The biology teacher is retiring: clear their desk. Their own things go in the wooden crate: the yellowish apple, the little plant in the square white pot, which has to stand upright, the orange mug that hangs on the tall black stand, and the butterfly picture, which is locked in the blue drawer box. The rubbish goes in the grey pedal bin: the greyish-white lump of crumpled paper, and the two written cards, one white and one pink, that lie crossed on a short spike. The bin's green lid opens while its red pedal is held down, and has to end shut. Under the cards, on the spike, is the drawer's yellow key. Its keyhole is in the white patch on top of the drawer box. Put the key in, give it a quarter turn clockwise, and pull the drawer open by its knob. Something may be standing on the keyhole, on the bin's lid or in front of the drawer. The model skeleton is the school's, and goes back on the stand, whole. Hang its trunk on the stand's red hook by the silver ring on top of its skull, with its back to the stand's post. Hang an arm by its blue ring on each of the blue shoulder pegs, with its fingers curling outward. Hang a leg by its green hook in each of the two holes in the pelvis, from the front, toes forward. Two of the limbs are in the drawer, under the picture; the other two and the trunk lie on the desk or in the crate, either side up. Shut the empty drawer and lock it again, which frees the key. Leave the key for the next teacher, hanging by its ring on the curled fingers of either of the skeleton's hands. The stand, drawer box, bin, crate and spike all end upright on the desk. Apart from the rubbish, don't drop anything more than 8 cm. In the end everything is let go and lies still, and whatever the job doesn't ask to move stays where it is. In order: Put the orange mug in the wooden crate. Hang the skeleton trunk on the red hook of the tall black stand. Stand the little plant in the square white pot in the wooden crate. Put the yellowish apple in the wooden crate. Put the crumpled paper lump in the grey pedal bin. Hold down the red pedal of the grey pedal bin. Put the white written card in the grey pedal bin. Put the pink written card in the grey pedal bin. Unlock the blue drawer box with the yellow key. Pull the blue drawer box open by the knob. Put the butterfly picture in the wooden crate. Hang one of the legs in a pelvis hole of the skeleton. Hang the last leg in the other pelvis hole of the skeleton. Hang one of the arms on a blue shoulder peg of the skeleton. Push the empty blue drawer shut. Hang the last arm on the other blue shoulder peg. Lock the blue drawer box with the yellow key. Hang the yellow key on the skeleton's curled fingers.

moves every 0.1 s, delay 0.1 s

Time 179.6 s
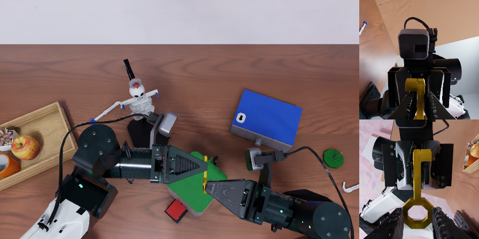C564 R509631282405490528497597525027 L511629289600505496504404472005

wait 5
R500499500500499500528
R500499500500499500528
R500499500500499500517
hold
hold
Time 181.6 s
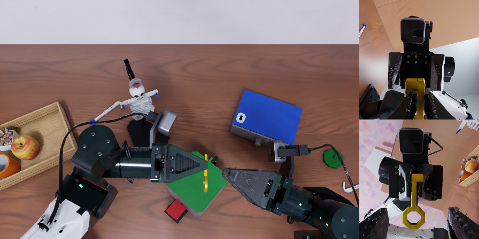C564 R519631292409487539497597525053 L511627291600502500502405470005

R499475554504520506500 L495501521498472492496
R500475543506518505500 L494496531497464489496
R500479533506515504500 L492494539498459487496
R501483520505511502500 L488494545498454486496
R502485513505507501500 L483495550498451486496
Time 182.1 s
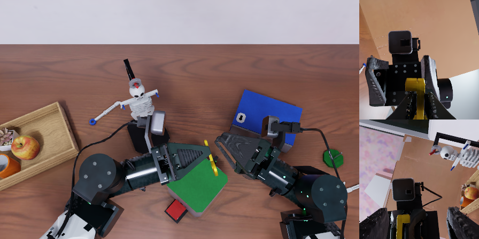C564 R517627306417483553496597525053 L513623299592486537500406467005

R503487508504505501500 L479499550497452487496
R501489506503503501500 L475503549496453488496
R501489505503503501500 L472502541497458490496
R501490504503503500500 L471498534499463491496
R499492501503501500500 L476495523501474495496
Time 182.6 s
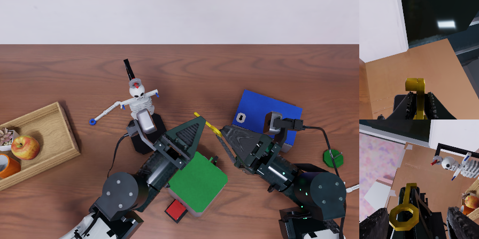C564 R517626308419481556497596527053 L508621314559474576500405468005

R500495501 L484496514501484498496
R500496500 L491498507501491500496
R500497500 L496498503501495501496
R500498500 L499498501502497501496
L500497501
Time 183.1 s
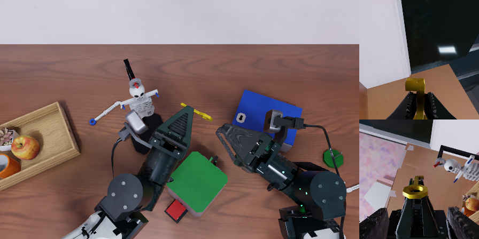C564 R517625308420481557497596529053 L504620317547473584502405468005

hold
hold
hold
hold
R495499503
